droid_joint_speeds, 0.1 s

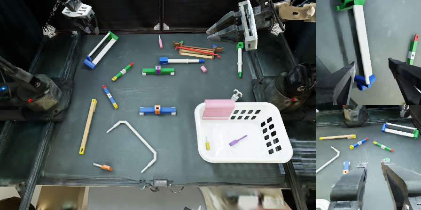R joints -15 -46 51 33 16 -36, 45 -143 302, 7 94 -33, 100 -7 2, 17. L joints 69 -9 33 -20 54 16, 276 296 131, 9 -35 -93, -48 -84 27, 45. Camera -399 -5 674, 50 2 -87, 1 -100 -2

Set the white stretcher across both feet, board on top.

[0.00, 0.00, 0.00, 0.00, 0.00, 0.00, 0.74, 0.08, -0.07, 0.09, -0.04, -0.04, 0.01, 0.24]
